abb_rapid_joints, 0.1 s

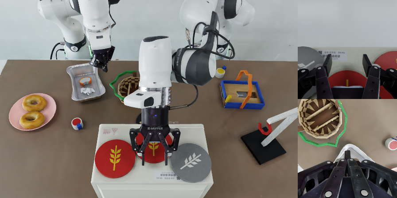R joints 17 -17 10 -131 2 115 -30, 407 -183 208, 0 0 -100, 83 -55 0, 0. L joints -48 47 24 -54 7 138 -37, 812 0 251, 69 0 -73, -1 -100 -1, 61. Camera 1059 -40 887, -59 4 -80, 2 100 3
T_ROB_R: MoveAbsJ [17.1,-17.4,10.0,-130.6,2.3,115.1,-29.6], vmax, fine, tool0;
T_ROB_R: g_MoveTo 0.0;
T_ROB_L: MoveAbsJ [-48.3,46.8,23.5,-54.3,7.4,137.9,-37.0], vmax, fine, tool0;
T_ROB_L: g_MoveTo 60.5;

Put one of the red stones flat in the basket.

T_ROB_L: MoveAbsJ [-48.5,46.0,23.2,-56.7,7.5,139.3,-37.2], vmax, fine, tool0;
T_ROB_L: g_MoveTo 60.0;
